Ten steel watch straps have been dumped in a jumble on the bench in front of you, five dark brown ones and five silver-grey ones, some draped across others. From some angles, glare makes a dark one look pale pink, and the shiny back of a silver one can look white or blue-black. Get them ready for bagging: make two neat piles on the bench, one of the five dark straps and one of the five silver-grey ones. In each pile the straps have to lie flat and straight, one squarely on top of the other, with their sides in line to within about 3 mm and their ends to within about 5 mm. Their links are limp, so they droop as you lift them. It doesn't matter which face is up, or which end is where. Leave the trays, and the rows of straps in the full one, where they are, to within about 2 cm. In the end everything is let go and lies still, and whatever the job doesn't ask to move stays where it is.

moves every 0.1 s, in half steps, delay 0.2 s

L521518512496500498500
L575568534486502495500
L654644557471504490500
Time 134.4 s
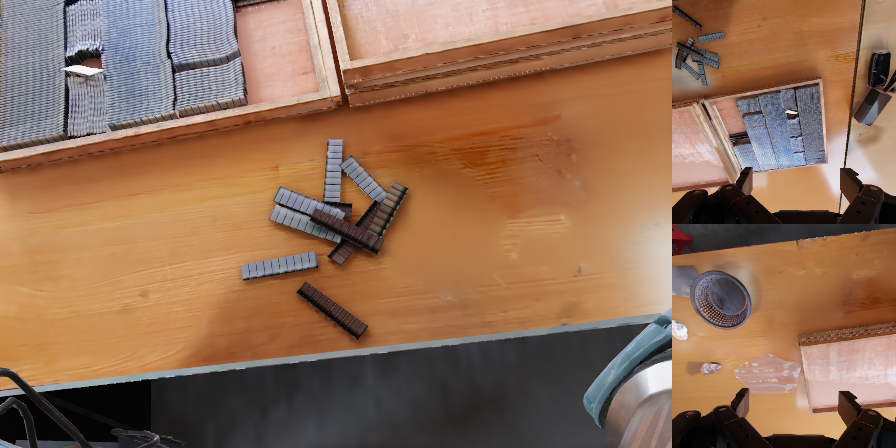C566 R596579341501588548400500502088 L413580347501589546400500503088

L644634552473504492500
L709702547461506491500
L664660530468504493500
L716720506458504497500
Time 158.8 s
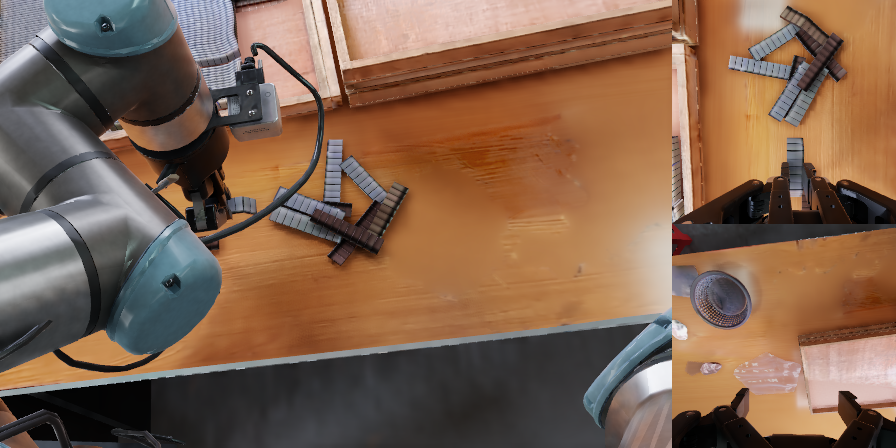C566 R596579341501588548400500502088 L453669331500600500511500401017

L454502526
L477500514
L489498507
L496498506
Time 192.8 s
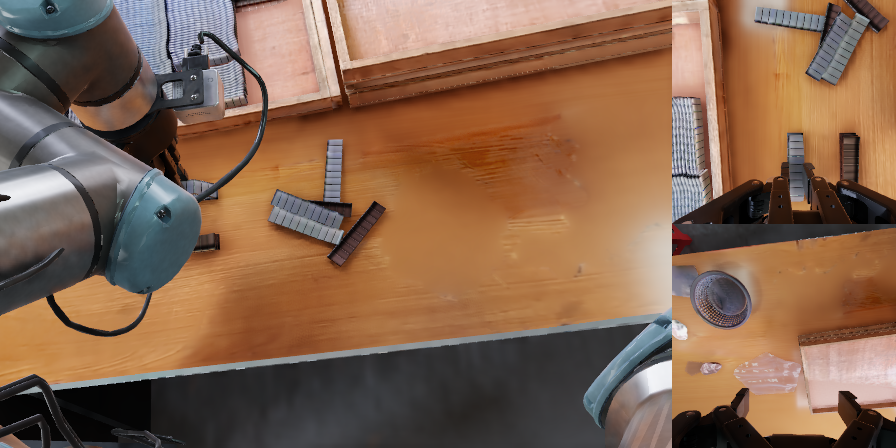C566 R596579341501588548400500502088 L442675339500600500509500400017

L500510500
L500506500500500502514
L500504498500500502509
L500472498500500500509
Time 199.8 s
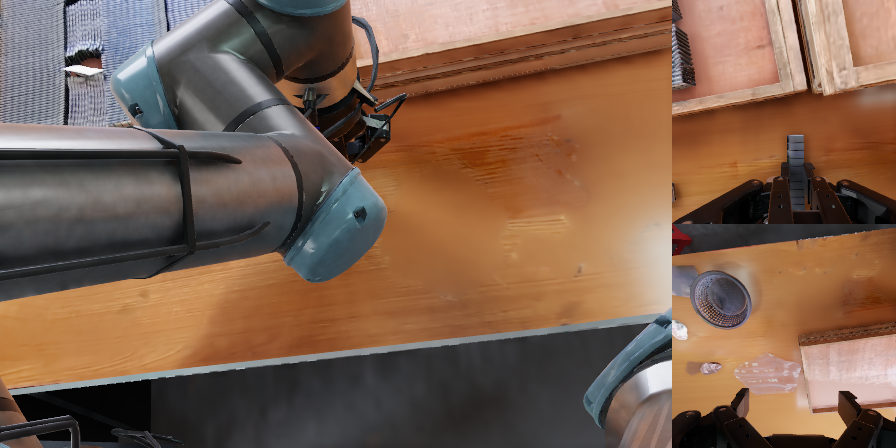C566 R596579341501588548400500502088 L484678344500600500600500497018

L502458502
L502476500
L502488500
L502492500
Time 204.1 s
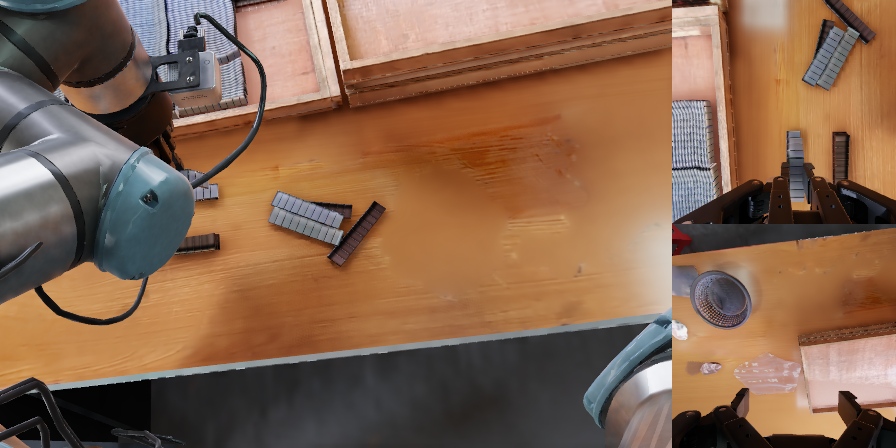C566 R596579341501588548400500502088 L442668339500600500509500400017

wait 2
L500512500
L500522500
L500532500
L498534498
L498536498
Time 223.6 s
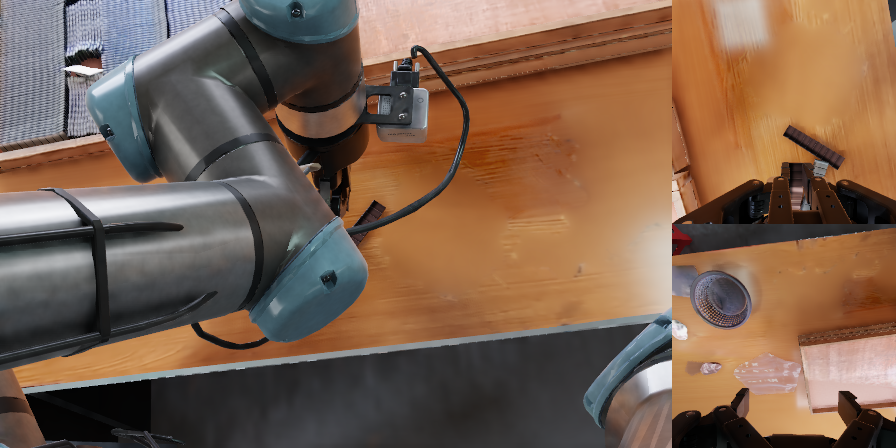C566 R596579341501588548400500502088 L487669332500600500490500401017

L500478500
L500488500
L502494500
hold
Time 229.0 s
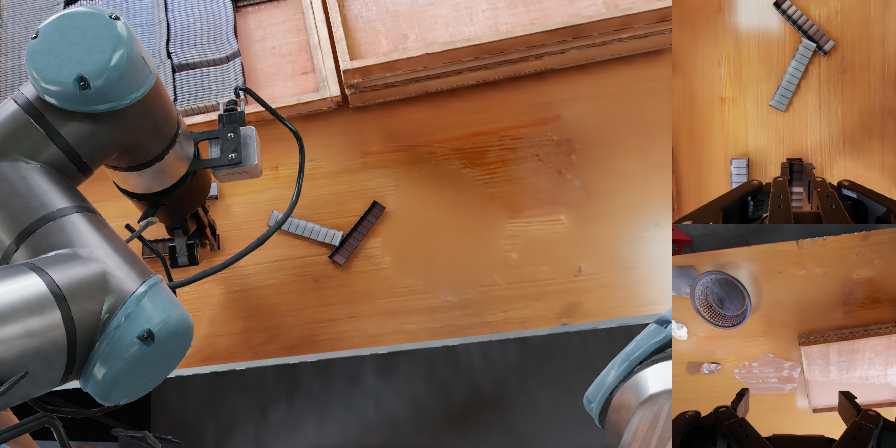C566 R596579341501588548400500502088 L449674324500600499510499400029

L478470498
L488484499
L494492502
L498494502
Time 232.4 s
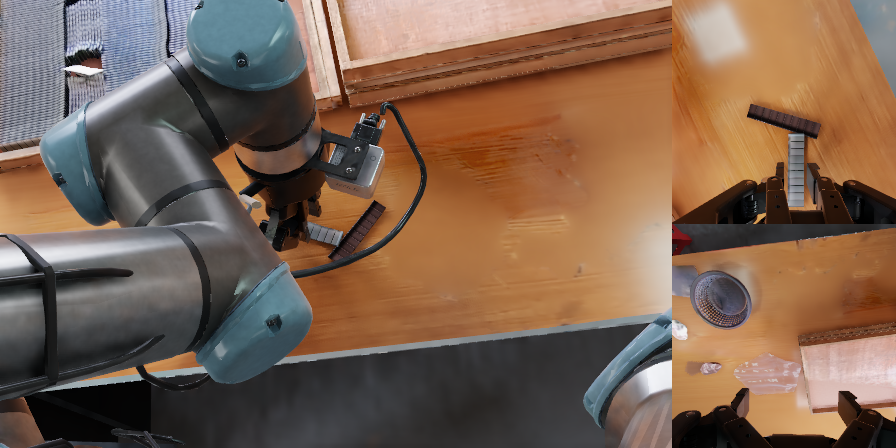C566 R596579341501588548400500502088 L477677327500600500464500407027

L498506498
L498504498
hold
L500500498500500500482
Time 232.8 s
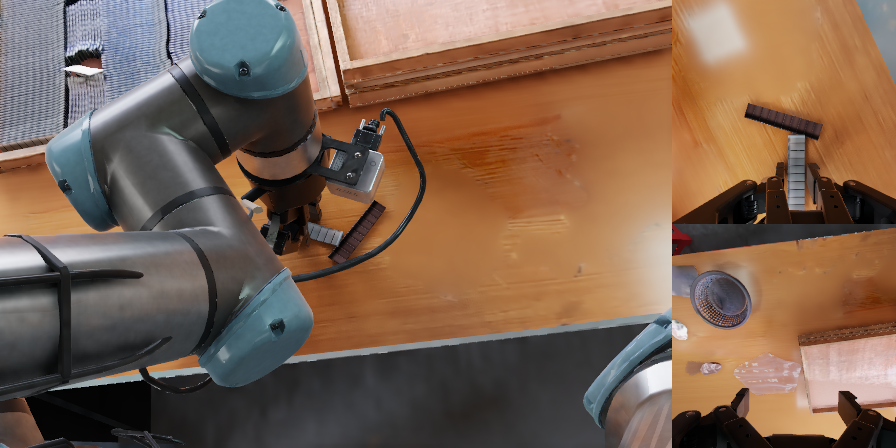C566 R596579341501588548400500502088 L477678327500600500464500407027

L500500500500500500482
L500498500500500500482
hold
L500454500500500500491
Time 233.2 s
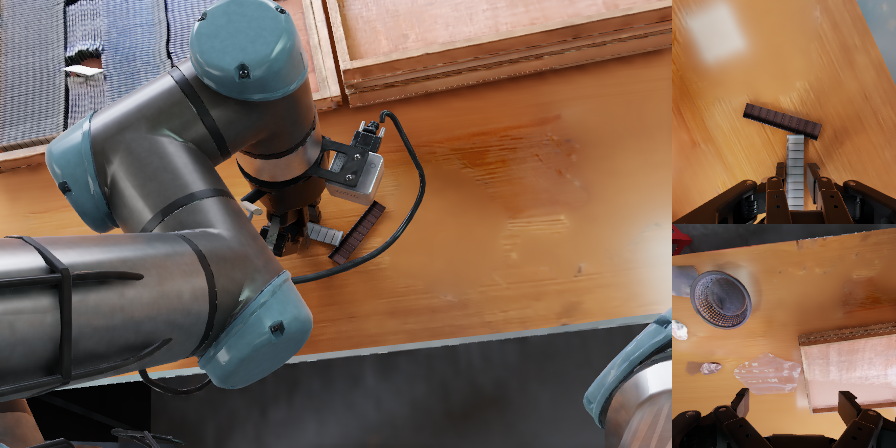C566 R596579341501588548400500502088 L477679327500600500464500407022

L500410500500500500491
L502412502500500500491
L502430502
L500456500
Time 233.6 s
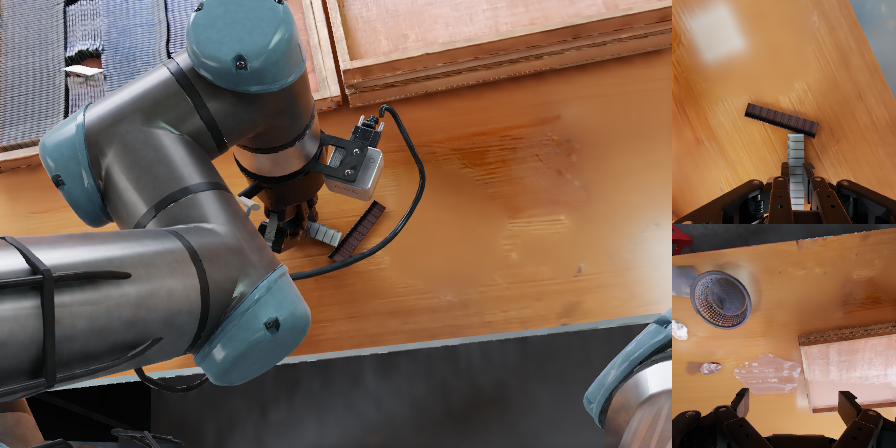C566 R596579341501588548400500502088 L477675327499600500464499407017

L500478500
L500488500
L502494502
L502496502
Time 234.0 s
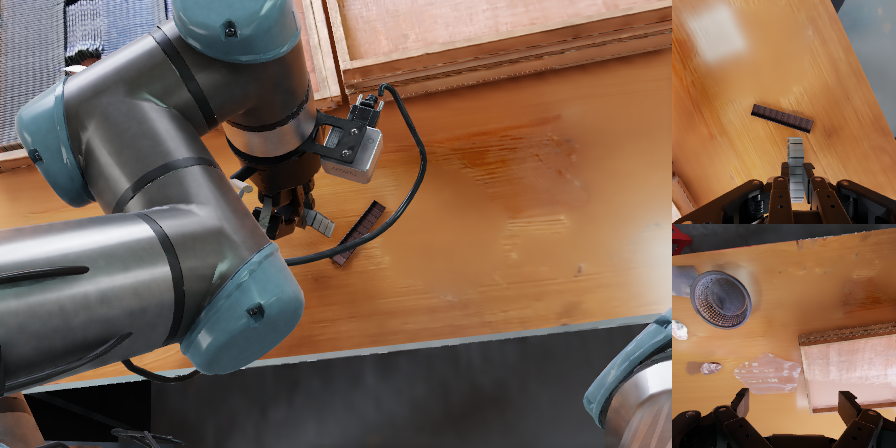C566 R596579341501588548400500502088 L477668327499600499464499407017

hold
hold
hold
hold
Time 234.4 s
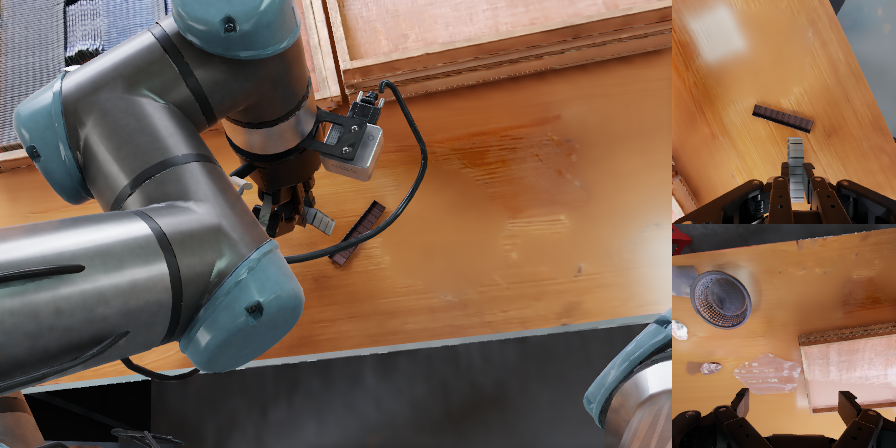C566 R596579341501588548400500502088 L477667327500600500464499407017

hold
L481502510500492500490
L431502534500472500490
L365502559500448500490
L303502572500426500490
L278500570500418500490
L299500552500426500490
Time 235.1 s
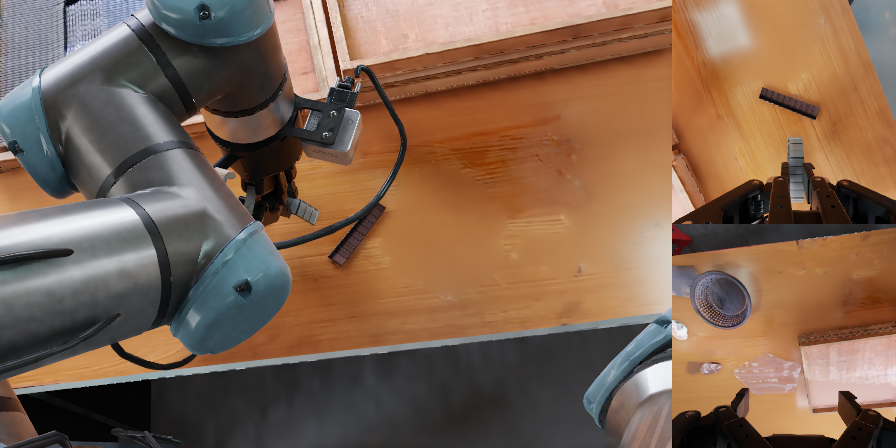C566 R596579341501588548400500502088 L470667331500600500474500403017

L353500530500446500490
L409500515500466500490
L449500506500482500490
L476500500500492500490
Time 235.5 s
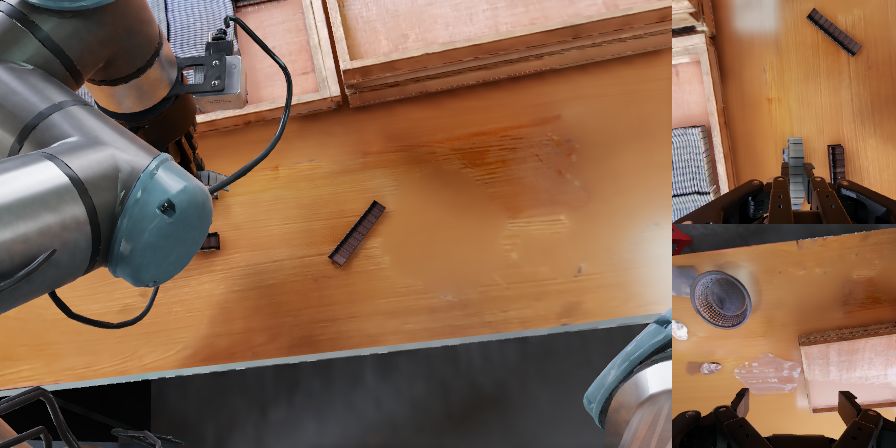C566 R596579341501588548400500502088 L445667339500600500506500400017

L488500499
L494500498
hold
hold
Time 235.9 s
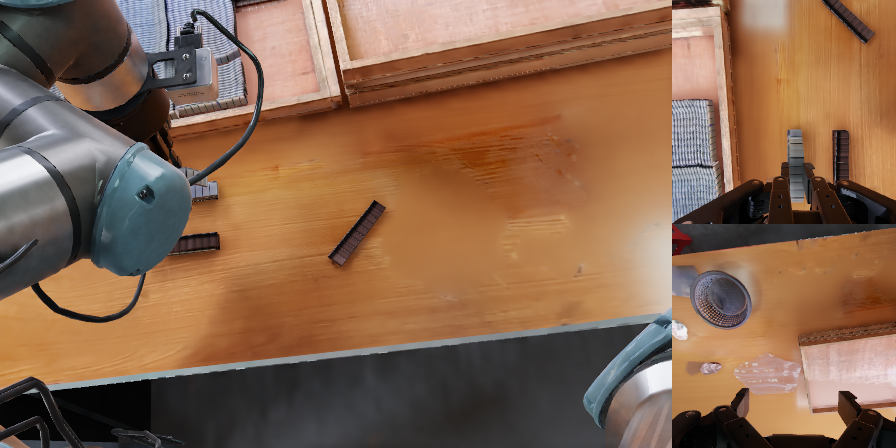C566 R596579341501588548400500502088 L442667339500600500510500400017

L504502498
L504500500
L504500500
hold
hold
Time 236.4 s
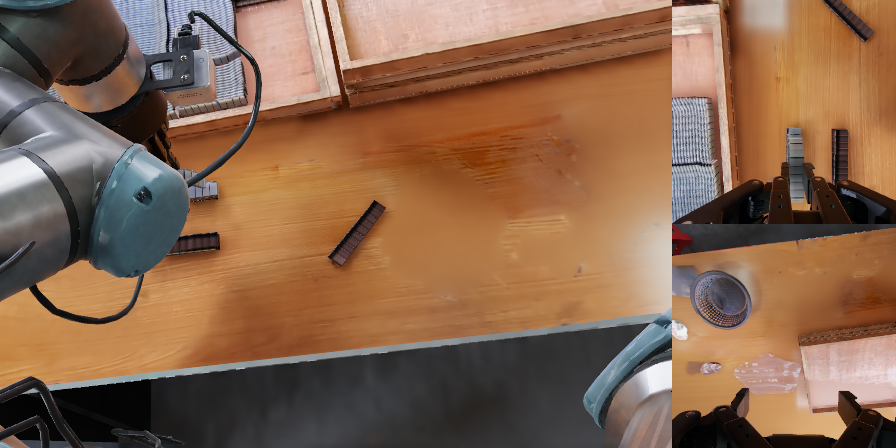C566 R596579341501588548400500502088 L441667339500600500510500400017

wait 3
L502512502
L500522502
L500532500
L498538498
L498538498
L498536498
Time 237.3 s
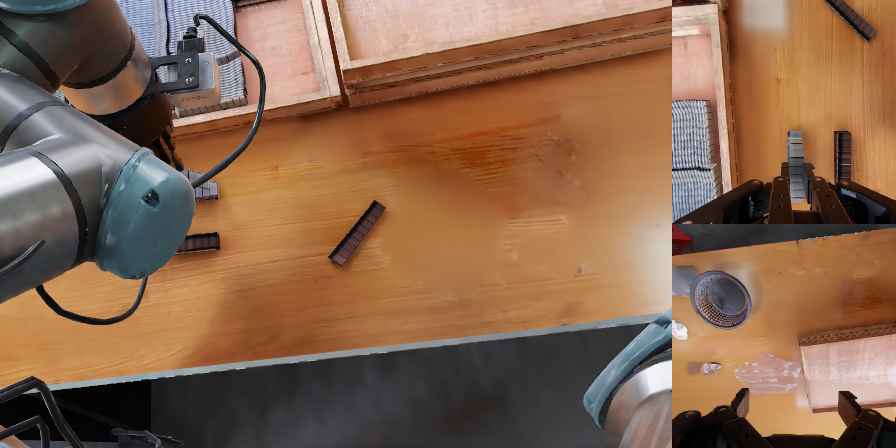C566 R596579341501588548400500502088 L442670339500600500509500400017

L498530498
L498522498
L498514498
L498508498500500500514
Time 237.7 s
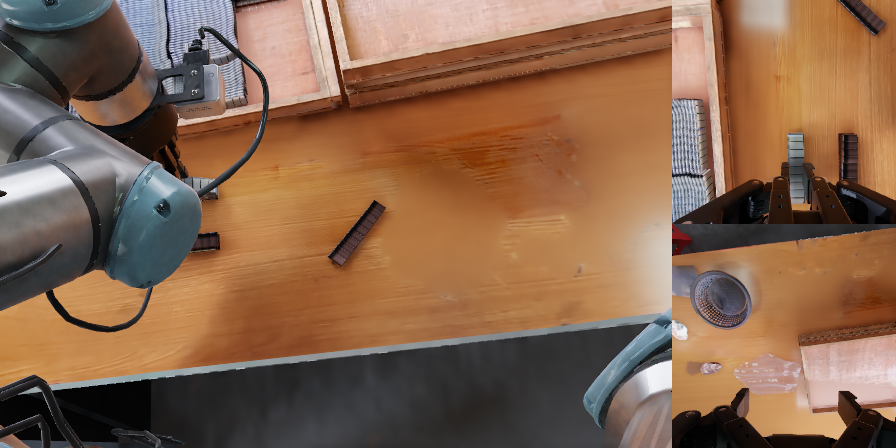C566 R596579341501588548400500502088 L442673339500600500509500400017

L498504498500500500510
L498474498500500500509
L498442498500500500509
L500444498500500500508
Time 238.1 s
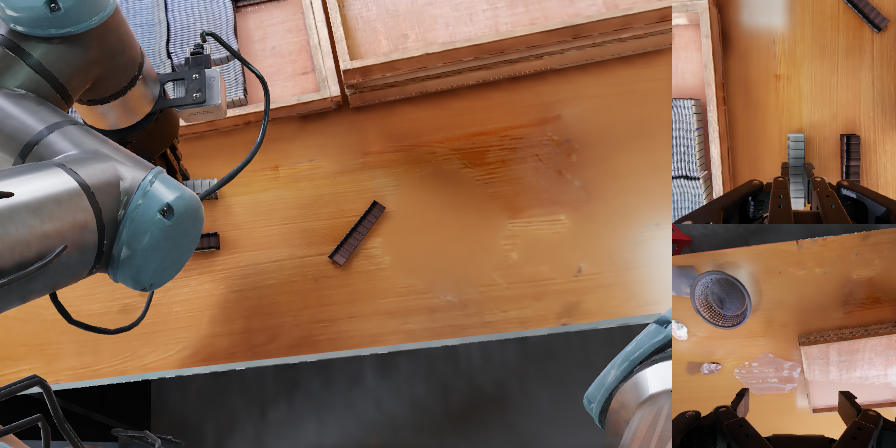C566 R596579341501588548400500502088 L442674339500600500509500400018

L500452500
L500470500
L500482500
L500490500
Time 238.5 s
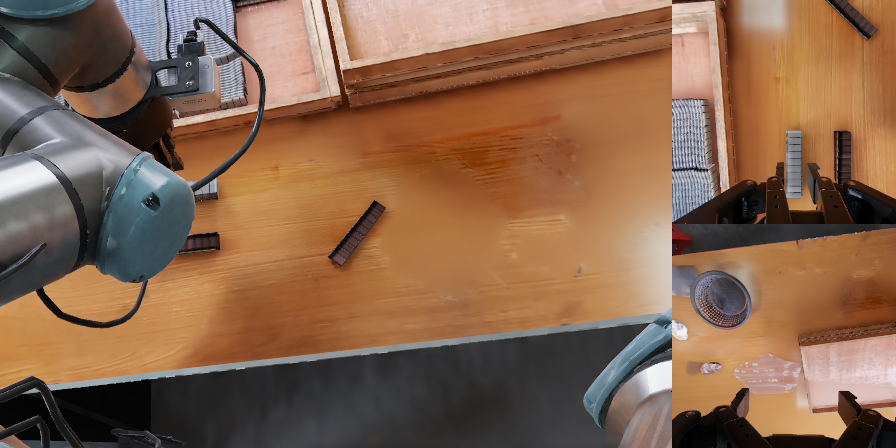C566 R596579341501588548400500502088 L442669339500600500509500400027

L500494500
L500496500
hold
hold
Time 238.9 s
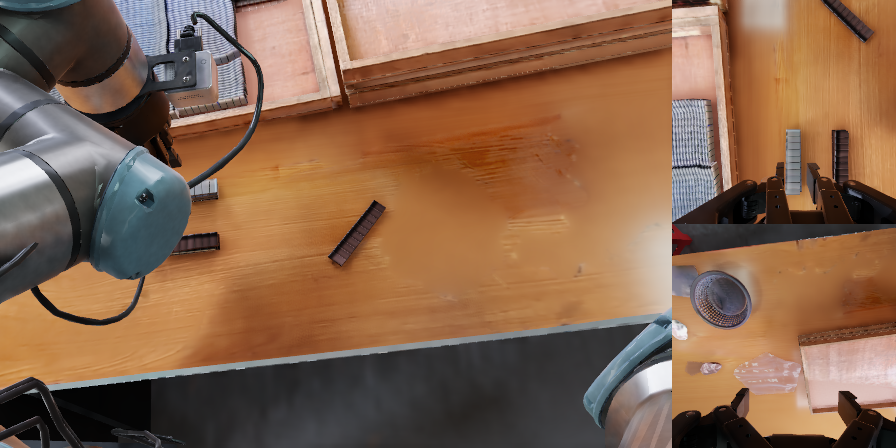C566 R596579341501588548400500502088 L442668339500600500509500400027

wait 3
L504502500500498500500
L512502501500494500500
L522502502500488500500
L536504501500482500500
L552504500500476500500
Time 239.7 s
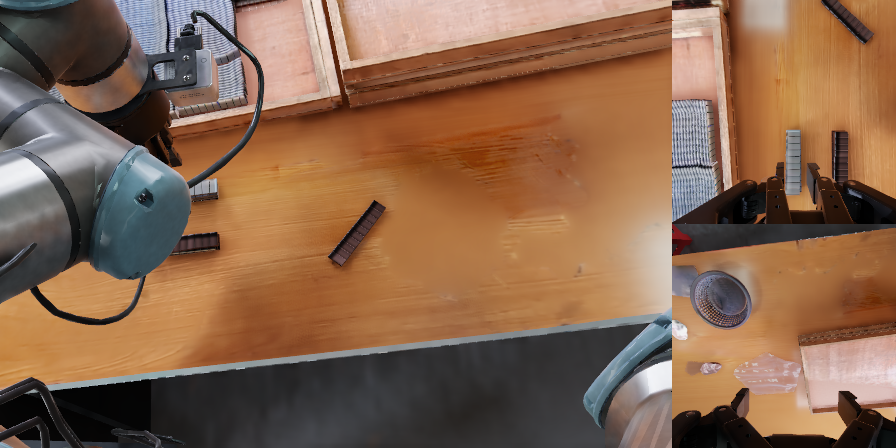C566 R596579341501588548400500502088 L442667339500600500510500400027

L566504497500468500500
L581506495500462500500
L591506491500458500500
L601508488500454500500
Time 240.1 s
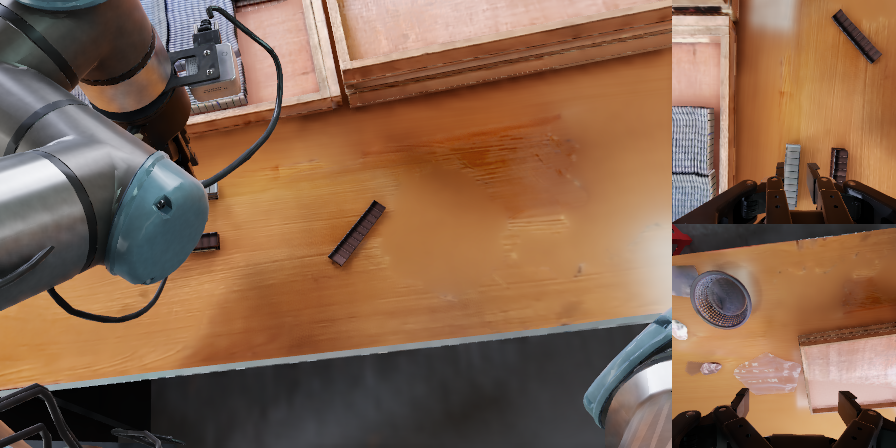C566 R596579341501588548400500502088 L448668339500600500519500402027

L608508483500450500500
L612510479500448500500
L615510473500446500500
L615510467500446500500
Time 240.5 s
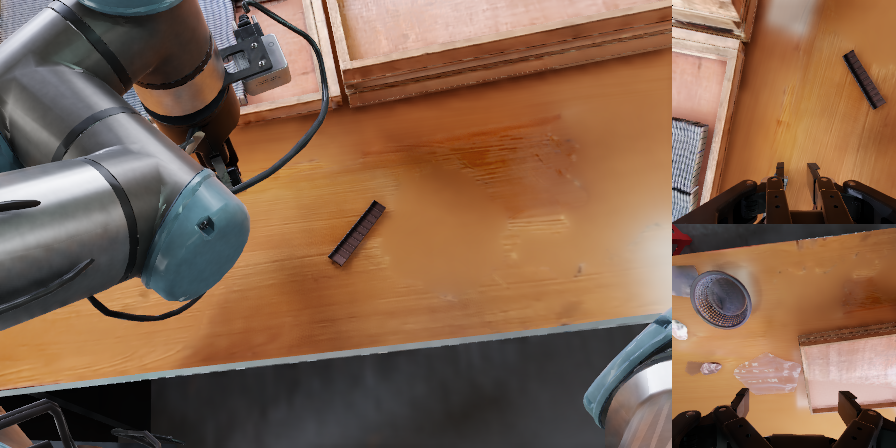C566 R596579341501588548400500502088 L461669337500600500540500408027

L613510463500446500500
L610510461500448500500
L604510458500450500500
L596510460500454500500
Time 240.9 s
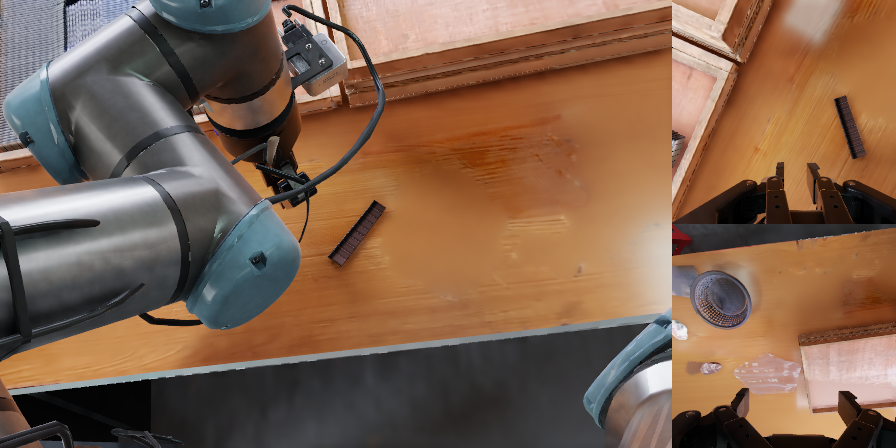C566 R596579341501588548400500502087 L473670334500600500557500418027

L585510461500458500500
L571508464500464500500
L559508471500472500500
L542506477500480500500
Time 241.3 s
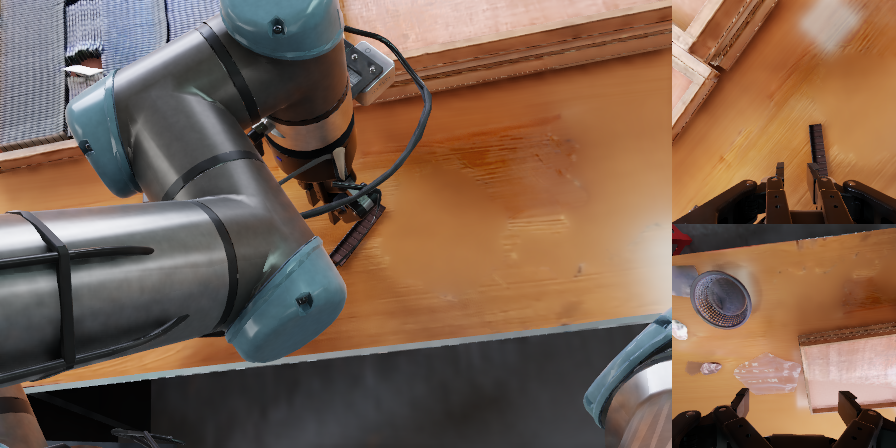C566 R596579341501588548400500502087 L486671329500600500574500432027

L527504486500488500500
L515502491500492500500
L508502497
L504500498
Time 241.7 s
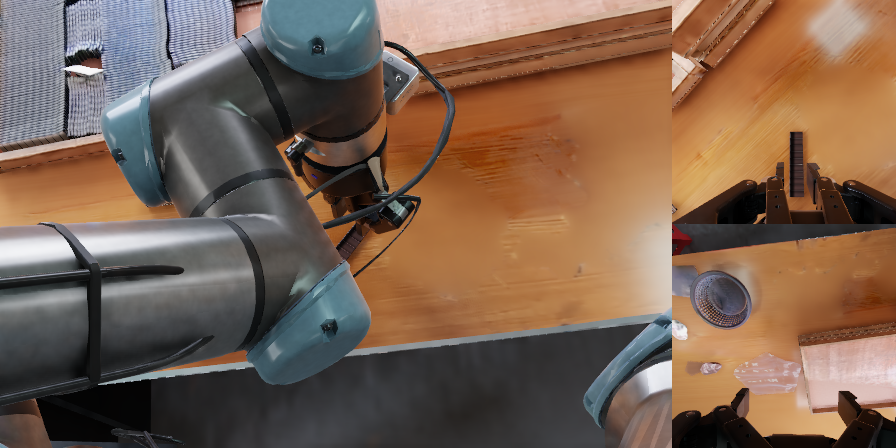C566 R596579341501588548400500502087 L491671326500600500579500438027

hold
hold
hold
hold
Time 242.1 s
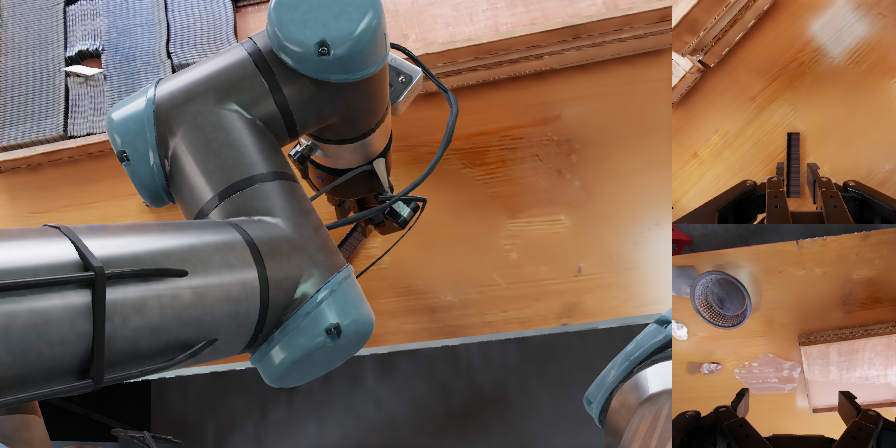C566 R596579341501588548400500502087 L491671326500600500580500439027

hold
L498512500
L498524500
L498536500500498500500
L496544500
L498546500
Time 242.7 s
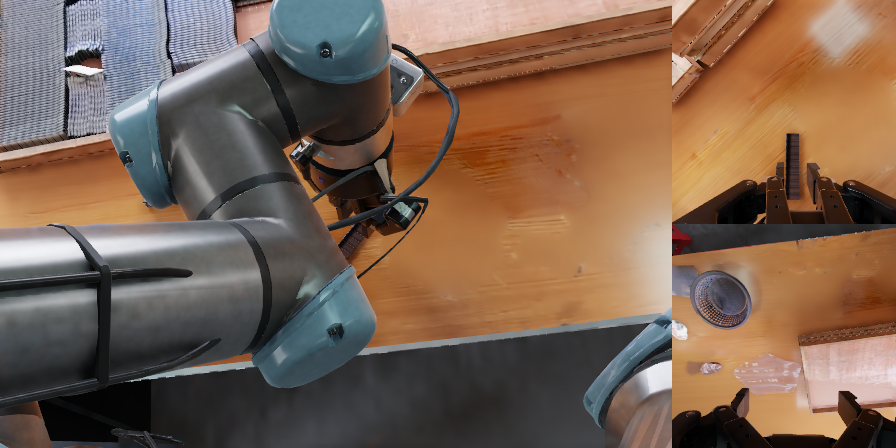C566 R596579341501588548400500502087 L492672326500600500580500439027

L498534500
L498524500
L496514500
L496508500
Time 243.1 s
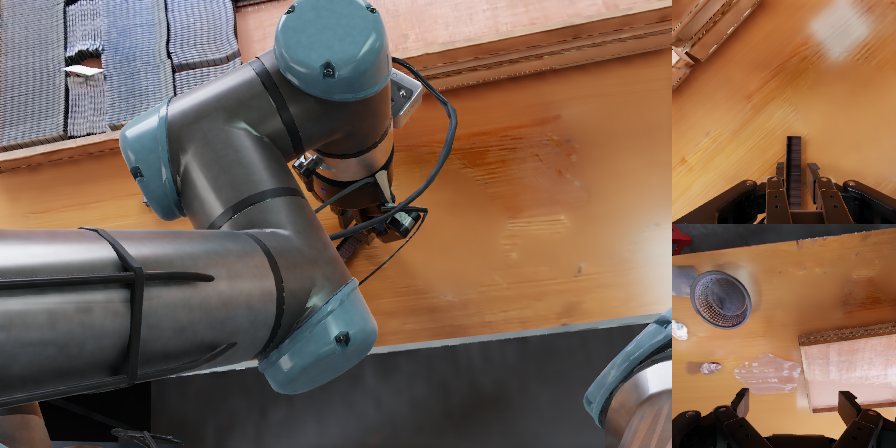C566 R596579341501588548400500502087 L492677326500600500580500440027

L496504500
hold
L498500500500498500482
L498500500500498500482
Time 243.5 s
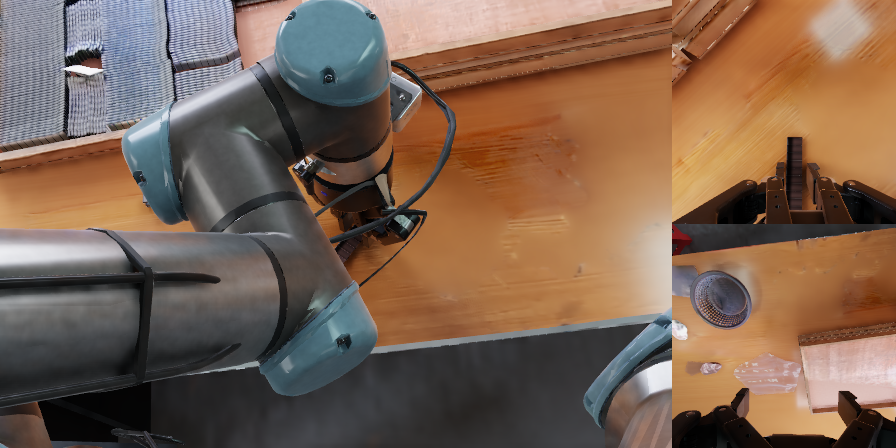C566 R596579341501588548400500502087 L491678326500600500580500440027

L500500500500498500482
hold
L500450500500500500490
L500402500500500500491
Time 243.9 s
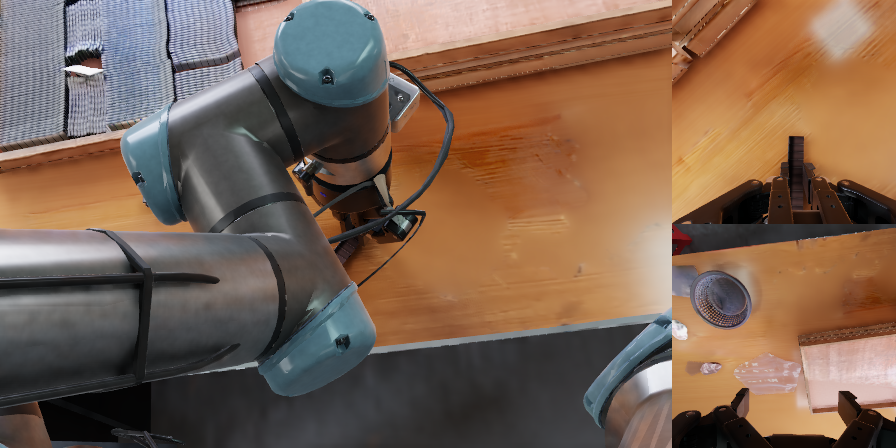C566 R596579341501588548400500502087 L491679326500600500581500441018

L502404500500500500491
L502422500
L502450500
L502474500
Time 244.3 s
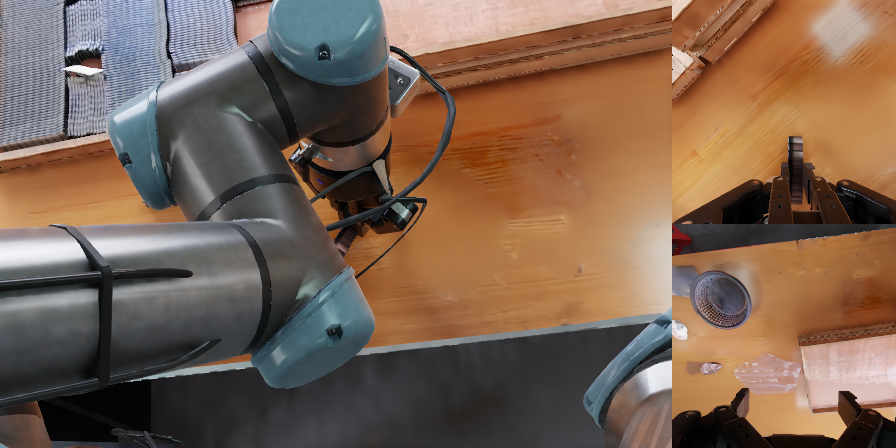C566 R596579341501588548400500502087 L491670326500600500581500441018

L502486500
L502494500
hold
hold
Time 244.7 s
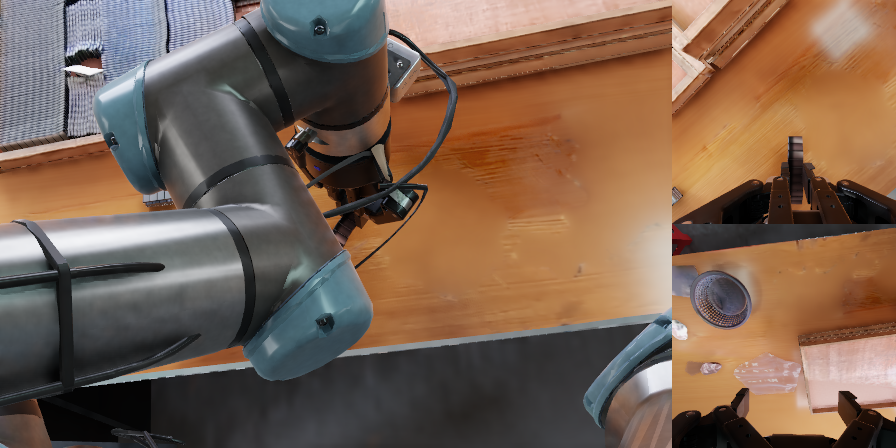C566 R596579341501588548400500502087 L491666326500600500581500441018

hold
L500504500
hold
L498504500
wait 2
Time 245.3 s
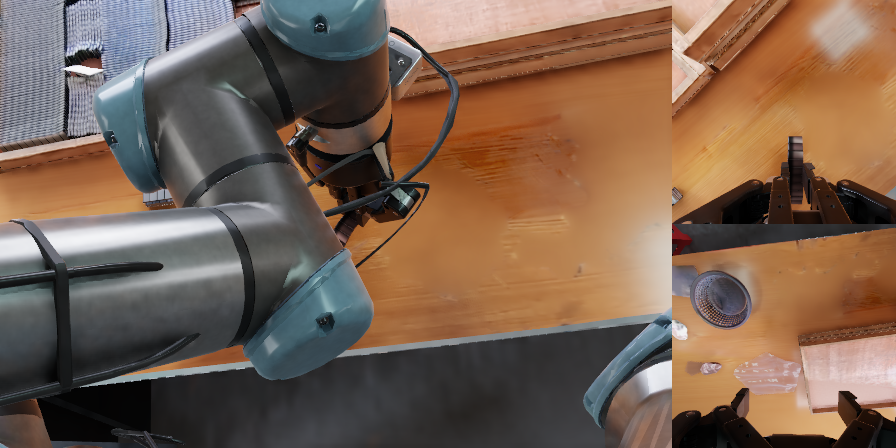C566 R596579341501588548400500502087 L491666326500600500581500441018

hold
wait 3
L498498502500502500490
L488498503500508500490
L471496506500514500490
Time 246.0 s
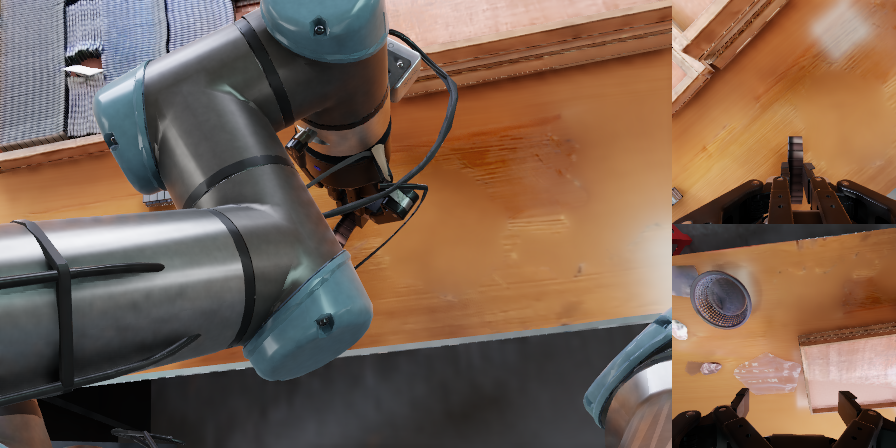C566 R596579341501588548400500502087 L491667326500600500581500441018

L451494508500524500490
L431492510500532500490
L413492511500542500490
L397492510500550500490
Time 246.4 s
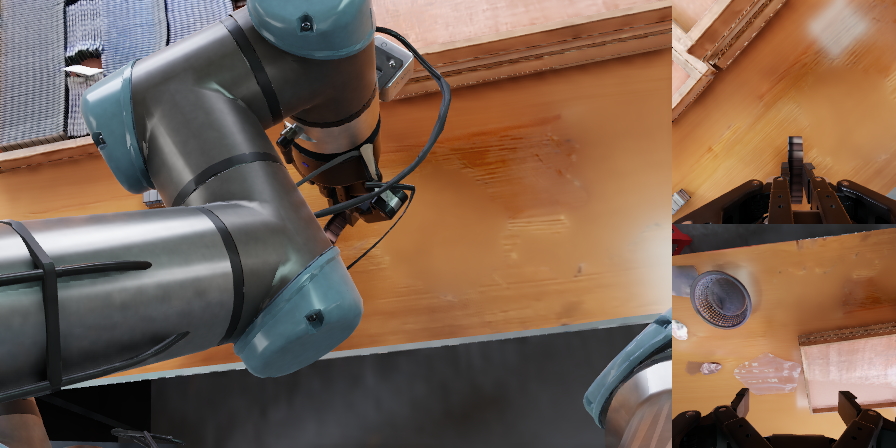C566 R596579341501588548400500502087 L488666326500600500577500437018

L385494507500556500490
L375496502500560500490
L372498497500562500490
L370500491500564500490
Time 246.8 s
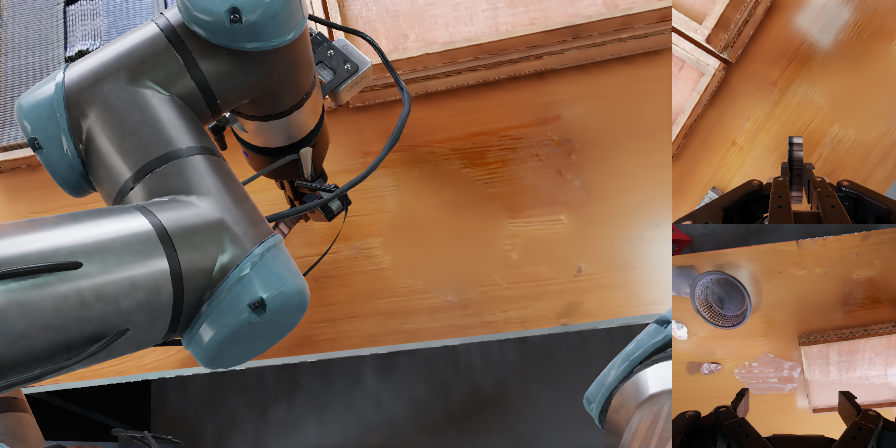C566 R596579341501588548400500502087 L476665328500600500563500423018

L373502488500562500490
L379504484500562500490
L387506481500558500490
L399506480500552500490
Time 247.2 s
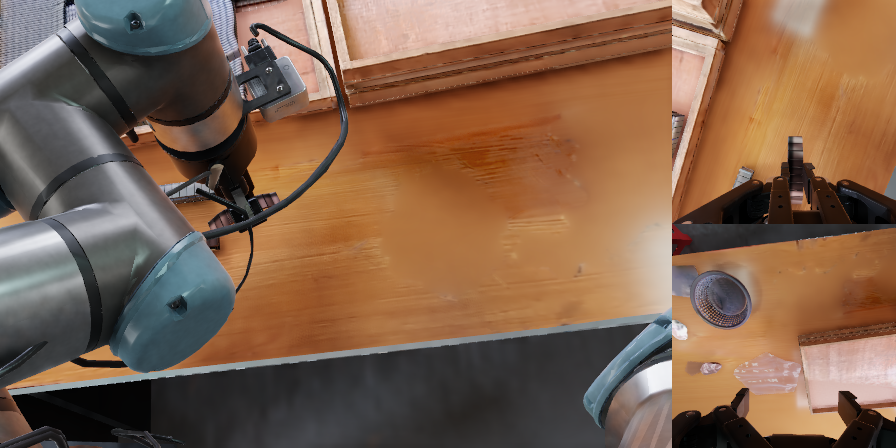C566 R596579341501588548400500502087 L461665327500600500541500409018

L413506479500546500490
L429506480500538500490
L449506486500528500490
L469504489500518500490
